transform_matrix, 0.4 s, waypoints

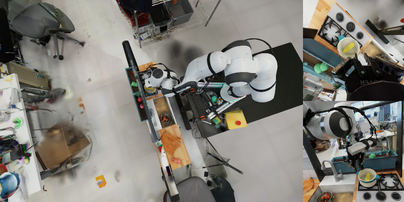R 607 -232 284, 2 -1 -100, -67 74 -2, 32. Camera 721 45 1360, -4 -15 -99, -96 27 0
matrix: -0.738 -0.675 0.016 0.607 -0.675 0.738 -0.007 -0.232 -0.008 -0.016 -1.000 0.284; gripper: 0.032

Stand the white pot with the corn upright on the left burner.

matrix: -0.740 -0.673 0.001 0.565 -0.673 0.740 0.000 -0.228 -0.001 -0.001 -1.000 0.322; gripper: 0.090
